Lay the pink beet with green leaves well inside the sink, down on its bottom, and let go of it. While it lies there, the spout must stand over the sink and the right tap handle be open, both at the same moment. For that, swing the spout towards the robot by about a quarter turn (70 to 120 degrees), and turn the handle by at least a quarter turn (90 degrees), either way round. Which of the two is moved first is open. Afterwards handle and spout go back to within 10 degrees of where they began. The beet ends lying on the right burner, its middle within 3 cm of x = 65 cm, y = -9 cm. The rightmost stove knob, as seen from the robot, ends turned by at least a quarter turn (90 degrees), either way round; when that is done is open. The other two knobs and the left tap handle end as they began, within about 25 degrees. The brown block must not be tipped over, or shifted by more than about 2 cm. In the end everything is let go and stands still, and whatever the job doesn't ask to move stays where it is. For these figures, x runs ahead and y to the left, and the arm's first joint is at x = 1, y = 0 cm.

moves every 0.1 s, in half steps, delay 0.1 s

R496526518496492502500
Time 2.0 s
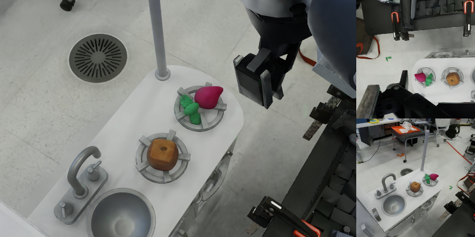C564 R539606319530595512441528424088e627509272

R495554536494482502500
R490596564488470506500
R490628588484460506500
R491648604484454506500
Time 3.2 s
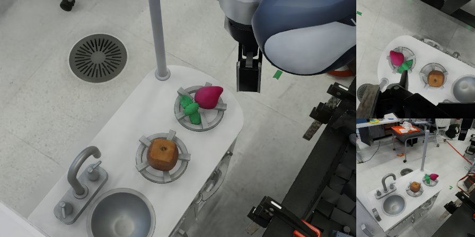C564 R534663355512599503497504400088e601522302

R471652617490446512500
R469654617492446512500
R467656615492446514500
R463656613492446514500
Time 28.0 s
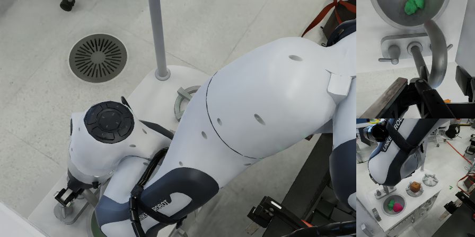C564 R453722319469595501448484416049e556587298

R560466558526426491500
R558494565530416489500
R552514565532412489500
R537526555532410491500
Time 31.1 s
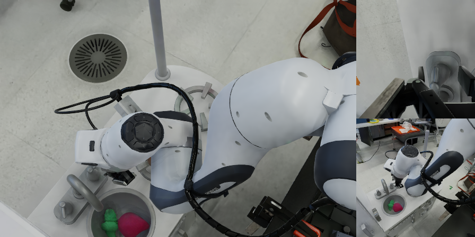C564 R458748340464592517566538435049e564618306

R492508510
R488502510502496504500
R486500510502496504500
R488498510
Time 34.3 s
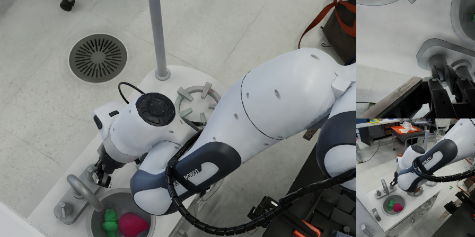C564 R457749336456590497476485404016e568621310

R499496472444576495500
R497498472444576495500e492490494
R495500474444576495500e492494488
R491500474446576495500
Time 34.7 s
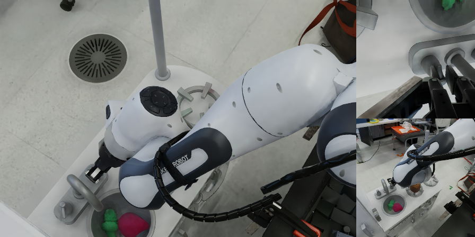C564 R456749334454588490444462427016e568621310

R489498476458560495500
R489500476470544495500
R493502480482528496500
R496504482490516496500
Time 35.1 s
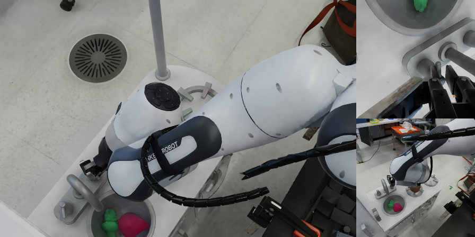C564 R455748333451586487428452449016e567621309

R498504484494510496500
R500506486494508496500
R500506486496508496500
R500506486496506496500
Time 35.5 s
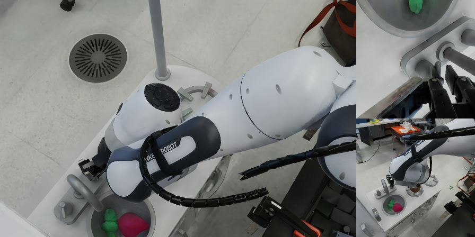C564 R455748333451586487427452451016e567621309

R500504486496506496500
R502504486496506496500
R502504486496506496500
R502504486496506496500
R502504486496506496500
R502504486496506496500
R502504488496504496500
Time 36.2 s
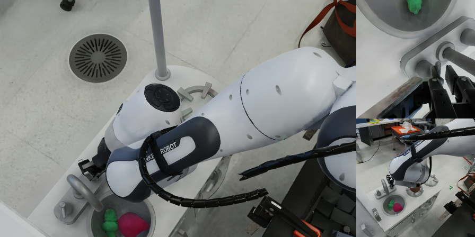C564 R454748332451586486426451453016e567621309

R502504492
R502502496
R502502500
R504502502
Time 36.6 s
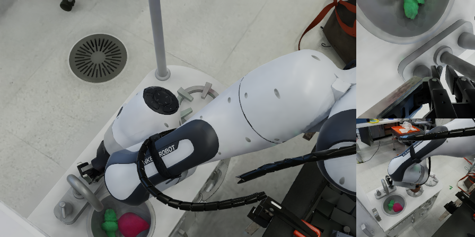C564 R454748331451586486426451454016e567621308

R504502504
R504502504
R504502504
R504502504
R504502504
R502500504
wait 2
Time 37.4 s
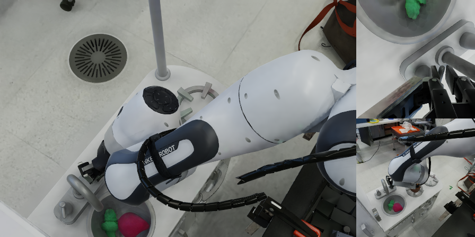C564 R455749331452587486426451454016e567621308

hold
hold
R508502502508488500500
R514504504516474500500
R518504508528454499500
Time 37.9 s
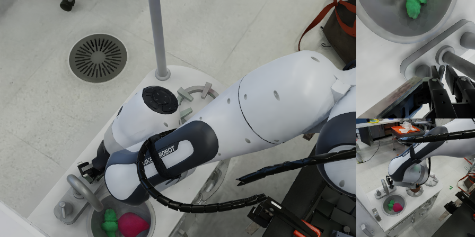C564 R455749331453587486427453451016e567621308

R522504511538440501500
R524502513546432501500
R524500515548428501500
R520498515552426501500
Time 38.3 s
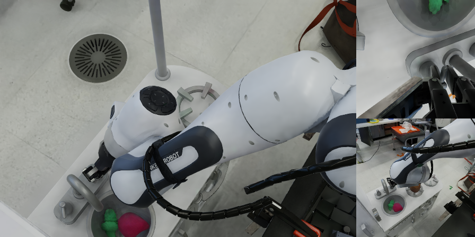C564 R457750334456590491448467421016e567621308

R518494514552426503500
R514492512552426501500
R512492512552426501500
R510492514550424499500
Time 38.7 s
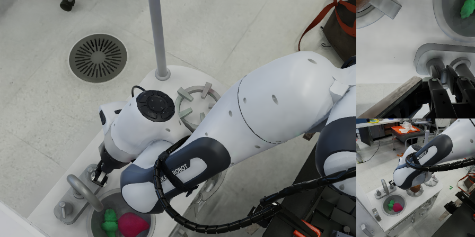C564 R458750336458591498475486404016e566620308

R510492512550424499500
R508492514550424497500
R506492512550424497500
R504492510548424495500
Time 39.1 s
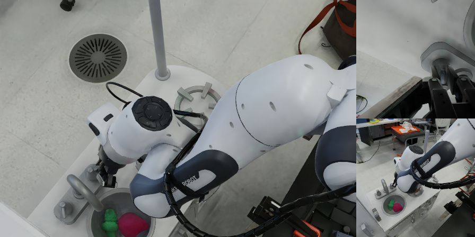C564 R458750339460592505510510401016e566620307

R500492508548422493500
R498492508546426491500
R494492506544428491500
R492494504540434491494
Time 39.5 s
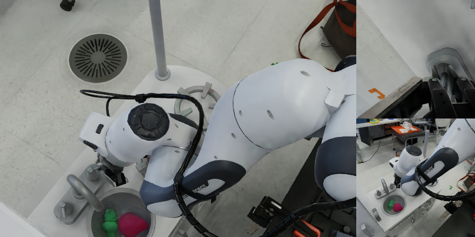C564 R458750340462592512543529415016e565620306

R494496502536440489494
R496498500526454491495
R496500500518466494500
R498502498512476496500
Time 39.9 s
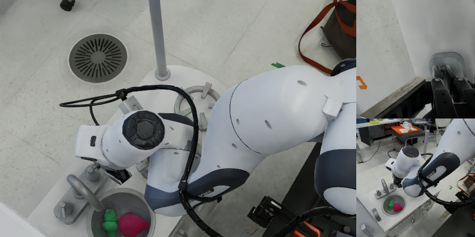C564 R457749341463591517562538431010e564620304

R500502498508484498500e498502494
R502504498504488500500
R502504496502490500500
R500504494502492500500
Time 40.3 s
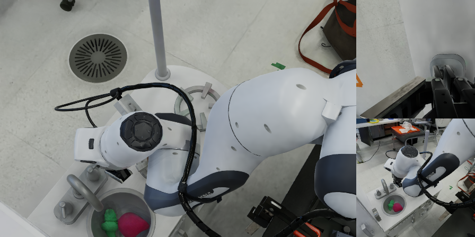C564 R457749342464591518565539435010e564620304

R502504494500492500500
R502504494500492502500
R502504494500494502500
R502504494500494502500
R502504494500494502500
R500504494500494502500
R500504492500494502500
R500504492500494502500
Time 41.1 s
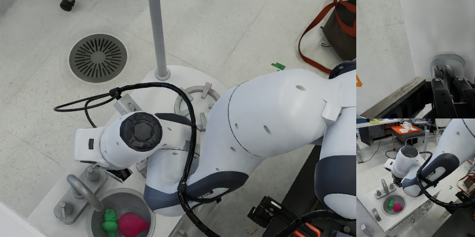C564 R457749342464591518566539435010e564620304

R500504494500494502500
R502504494500494502500
R502504494
R502504494
R502504494
R502504494
R502504494
R502504494
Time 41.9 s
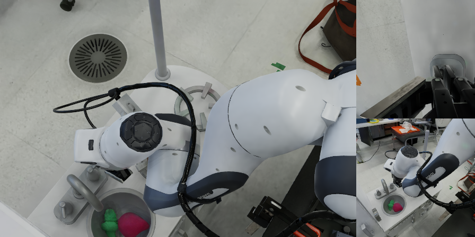C564 R457749341463591518567539437010e564620303

R502504496
R502502498
hold
hold
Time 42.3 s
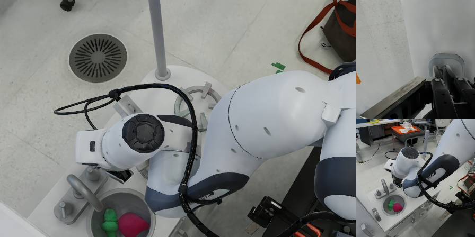C564 R457749341463591518567540438010e564621303

hold
hold
R498498500
hold
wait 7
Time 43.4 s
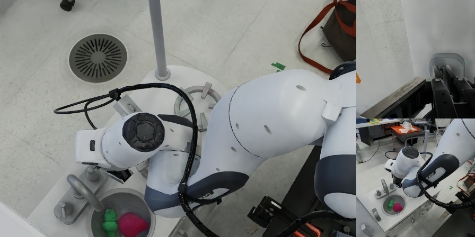C564 R457749341462591517567540437010e564621304

hold
hold
R500496500500500498525
R502494500500500498525
R508478498500500498523
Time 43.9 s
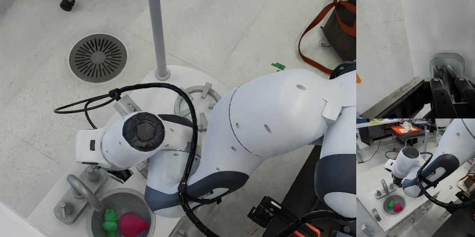C564 R457749341462591517567540437022e564620304

R516462494500500498513
R530428487494508500508
R544402485490518498500
R550388485478540499511
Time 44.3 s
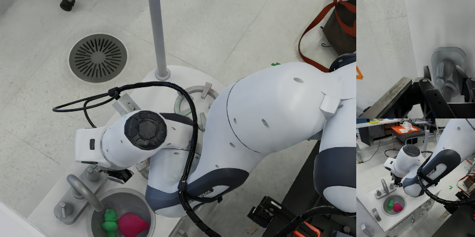C564 R457741339459590515563540434039e562610305

R556382485468556497507
R556386481462568497514
R555392475458572499508
R549408465456576499511
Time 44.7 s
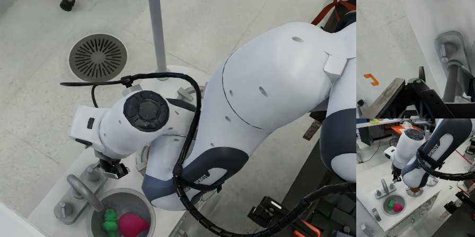C564 R458728338461591512543530415054e560594306

R543420459456576499505
R533438453456578497507
R525452449458578495500
R515466444458580491500
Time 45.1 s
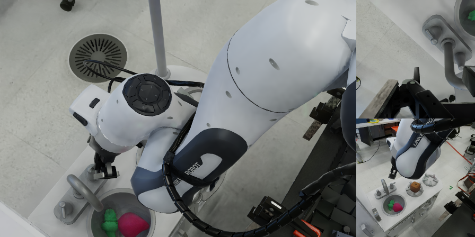C564 R460718333462592506508510401062e559582306

R504478440460580489500
R494486434462582489500
R484494432464582489500
R487496452474564489500
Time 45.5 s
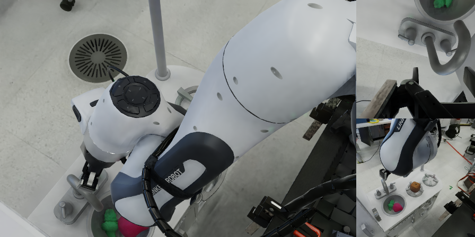C564 R458716321466594500467488406062e558578300

R489498474484548490500
R496498498492530492500
R500498512496520492500
R502500516498514494500
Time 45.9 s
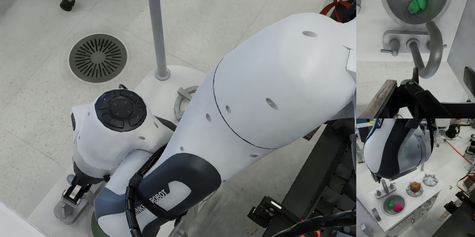C564 R456716318468595499455483412062e557578297

R502500514500512494500
R502500510500510494500
R502500510500508494500
R502500510500508494500
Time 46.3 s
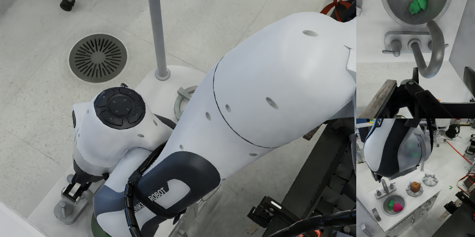C564 R456716318468595499454483413062e557578297

R502500510500508496500
R502500510502508496500
R502500510502508496500
R502500510502508496500
R502500508502508496500
R502500508500508496500
R500500506500506496500
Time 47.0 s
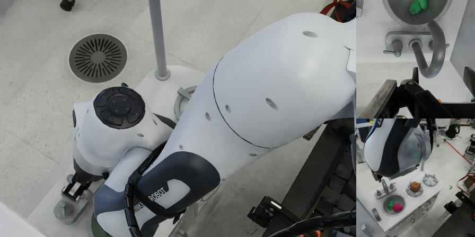C564 R457716319468595499453484413062e557578296

R500498506500506496500
R500498506500506496500
R500500506500504496500
R500500504500504496500
hold
R500500504
R500500504
R500500504
hold
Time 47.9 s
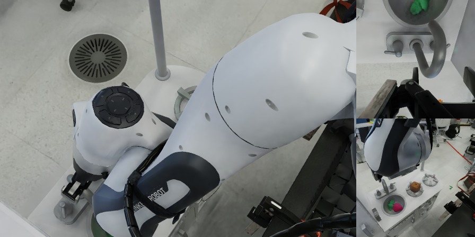C564 R457716319469595499452484414062e556578296

hold
hold
hold
hold
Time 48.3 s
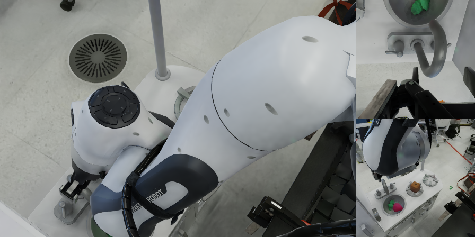C564 R456716319470595500451484414062e556578295

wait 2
R498520498
R496538496
R490560494
R484576492
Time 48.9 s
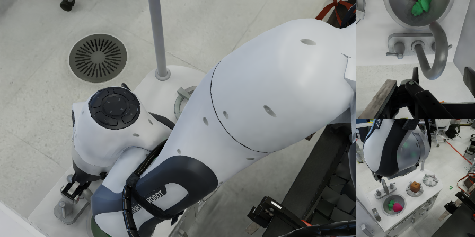C564 R457719319471596500451485414062e556581295

R486570502506486502500
R488560514512474502500
R495538532520450499493
R501518546528432499493
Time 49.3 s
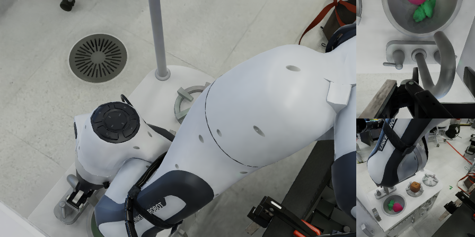C564 R457728319471596501458488410060e555589295

R501506556530420497479
R504500562530416495485
R498500562528412495483
R491500558528412495493
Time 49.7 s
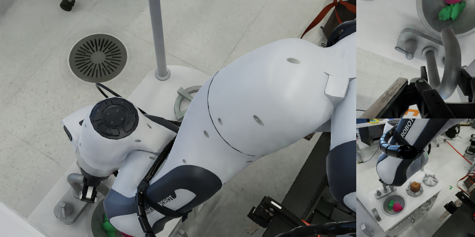C564 R458728327474596505496504400040e556591299

R481502548526412495500
R473504543526412493500
R465506535524410493500
R459506531524410493500
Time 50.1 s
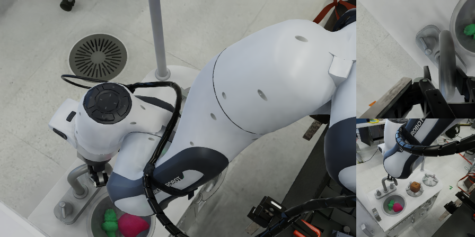C564 R456728333477597508538516409035e558594303

R463506523516428498500
R466506519512448500500
R476506513506468502500
R482506508502480504500
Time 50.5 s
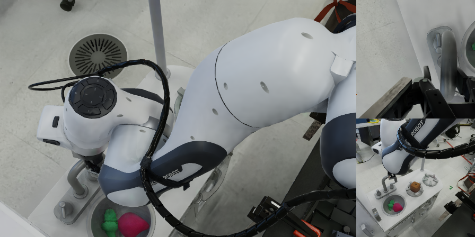C564 R453728336478597509562521425035e559599304

R486504504500488504500
R490502504498490504500
R490502504498492504500
R492500504498492504500
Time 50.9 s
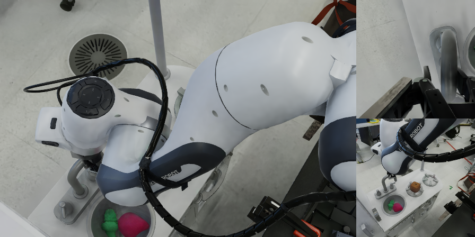C564 R452728336478597508564521426035e559600304

R492500504498492504500
R492500502498492504500
R492500502498492504500
R492500502500492504500
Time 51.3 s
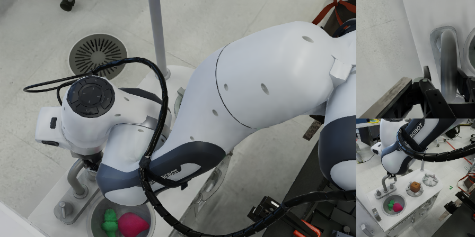C564 R452728336477597508564521426035e559600305

R492500502500494504500
R492500502498494504500
R492500502498494504500
R492500502498494504500
R494500502498494504500
R494500502498494504500
R494500504500494504500
R494500504500494504500
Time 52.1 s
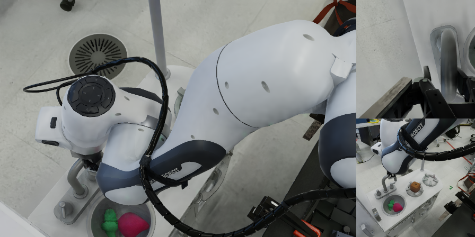C564 R452728336477597508565521427035e559601305

R494500502500494504500
R494500502
R494500502
R494500502
R494500502
R494500502
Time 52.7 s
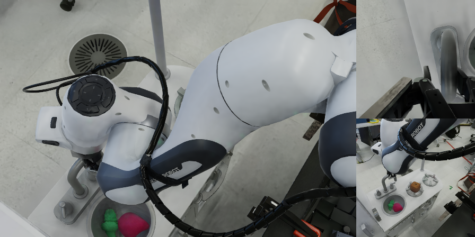C564 R452728336477597507566521428035e560601305

R494500502
R496500500
R496500500
hold
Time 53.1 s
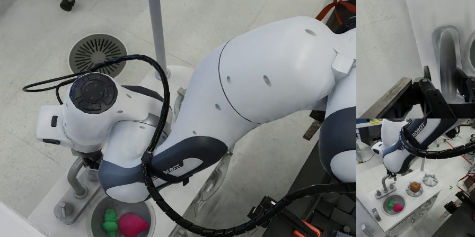C564 R452728337476597507566522428035e560601306

hold
R494500500
R490498504
R490498504
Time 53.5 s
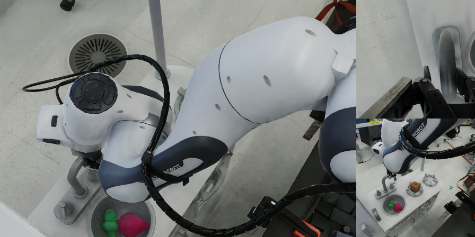C564 R451728337475597507566522429035e560602306

R492498504
R494498502
hold
hold
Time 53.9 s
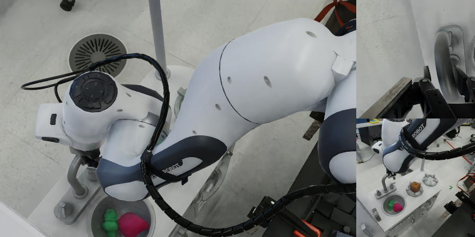C564 R450728338474596508566523429035e560603306

hold
hold
R502500496
hold
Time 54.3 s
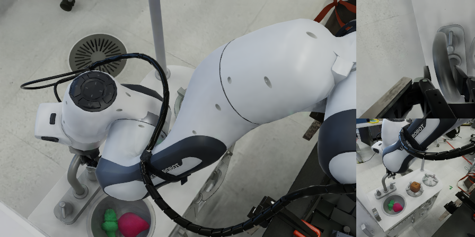C564 R450728338474596507566523429035e560603306

hold
hold
hold
R506502496
R508502492
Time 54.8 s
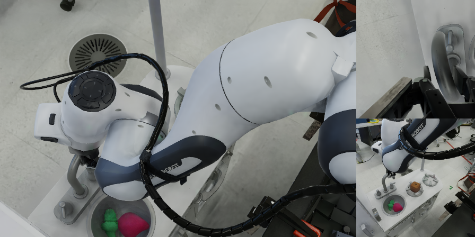C564 R450728338475596507566523429035e560603306

R514504486
R519506479
R519506479
R518502482
R514496488
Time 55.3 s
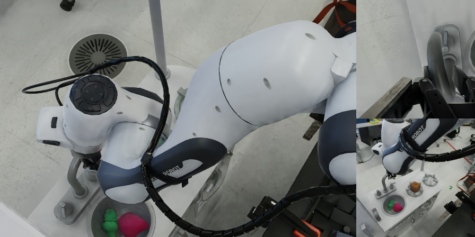C564 R451730336476597506567522429035e560603306

R512492492
R512492494
R510490494
R510490494
